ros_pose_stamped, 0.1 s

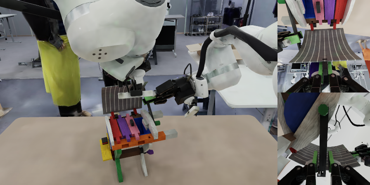R 545 -33 233, -42 90 -13, -56 -14 81, 25. L 502 37 327, 65 21 -73, -30 95 0, 11. Camera -90 -28 567, 90 3 -44, 3 -100 -2
right_pose: {position: {x: 0.5452, y: -0.0327, z: 0.2327}, orientation: {x: -0.374, y: 0.653, z: 0.655, w: 0.057}}
right_gripper: {position: 0.0247}
left_pose: {position: {x: 0.5019, y: 0.0368, z: 0.3267}, orientation: {x: -0.139, y: 0.919, z: 0.056, w: 0.364}}
left_gripper: {position: 0.0108}

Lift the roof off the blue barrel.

right_pose: {position: {x: 0.5486, y: -0.0310, z: 0.2293}, orientation: {x: -0.373, y: 0.667, z: 0.644, w: 0.028}}
right_gripper: {position: 0.0243}
left_pose: {position: {x: 0.5018, y: 0.0368, z: 0.3268}, orientation: {x: -0.138, y: 0.919, z: 0.056, w: 0.365}}
left_gripper: {position: 0.0000}
